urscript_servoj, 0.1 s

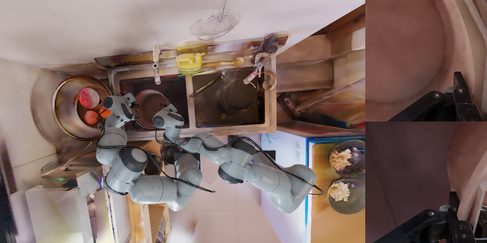R joints 60 69 2 -61 -13 133 76, 398 397 209, 15 -1 -99, 15 99 1, 8. L joints 55 46 -13 -107 17 147 41, 447 667 212, -6 -4 -100, 20 98 -5, 9. Camera 436 202 1314, -12 8 -99, -5 -100 -8
servoj([1.0471, 1.2093, 0.0307, -1.0654, -0.2276, 2.3154, 1.3338]) # right
rq_move(232) # right
servoj([0.9614, 0.8047, -0.2273, -1.8758, 0.3030, 2.5590, 0.7083]) # left
rq_move(230) # left

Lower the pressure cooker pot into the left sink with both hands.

servoj([1.0386, 1.2705, 0.0236, -1.0297, -0.2276, 2.3151, 1.3308]) # right
rq_move(255) # right
servoj([0.9204, 0.8681, -0.1993, -1.8608, 0.3160, 2.6176, 0.6518]) # left
rq_move(254) # left
